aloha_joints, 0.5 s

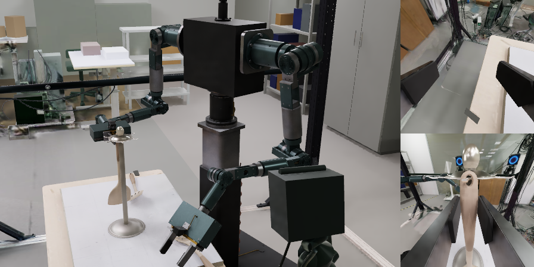R joints -96 79 89 -93 100 74 -92, 477 -119 359, 24 97 -3, 97 -24 0, 21. L joints -80 -90 102 -102 15 46 -17, 602 411 179, 74 1 -67, 0 -100 -1, 80. Torso joints 168. Base. Camera 1250 1336 978, -59 -73 -34, -78 63 0
[-1.395, -1.563, 1.788, -1.787, 0.263, 0.805, -0.304, 1.00, -1.671, 1.383, 1.556, -1.631, 1.740, 1.297, -1.605, 0.27, 0.168, 0.000, 0.000, 0.000]

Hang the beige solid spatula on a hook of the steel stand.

[-1.395, -1.563, 1.788, -1.787, 0.263, 0.805, -0.304, 1.00, -1.334, 1.343, 1.452, -1.230, 1.783, 1.601, -1.694, 0.00, 0.168, 0.000, 0.000, 0.000]
